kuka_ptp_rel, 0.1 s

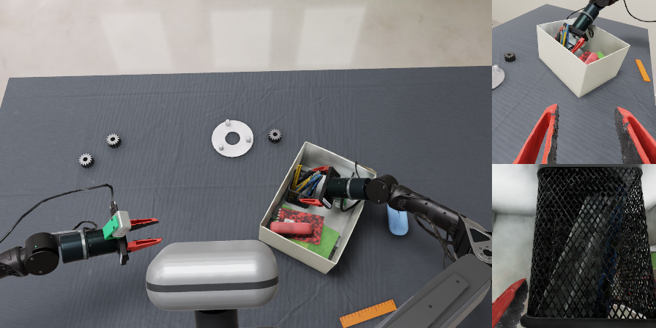R joints 16 120 -79 17 -27 134, 474 -243 92, 31 70 -64, -91 40 -1, 89. L joints -28 100 -34 -14 16 23, 302 158 286, 25 -91 -34, -95 -30 11, 39. Camera 27 -46 1208, 43 -2 -90, -5 -100 0

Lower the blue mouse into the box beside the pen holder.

R: PTP_REL {A1 2.02, A2 -1.20, A3 1.83, A4 -0.50, A5 -1.51, A6 2.54}
R: GRIP(89.8)
L: GRIP(40.0)
